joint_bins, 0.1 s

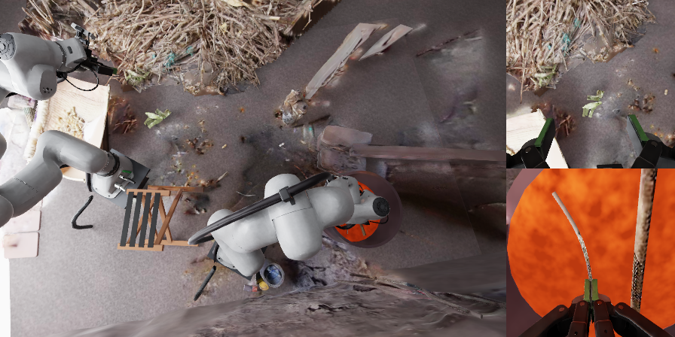R joints -24 21 -24 -132 15 149 -97, 340 -760 212, -2 0 -100, 63 -78 -1, 4. L joints 4 -63 6 -161 2 127 10, 353 412 561, 50 0 -87, -1 -100 -1, 91. Camera 91 -384 1424, 19 10 -98, 47 -88 0

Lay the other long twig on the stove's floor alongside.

128 128 128 128 128 128 128 1 128 128 128 128 128 128 128 255
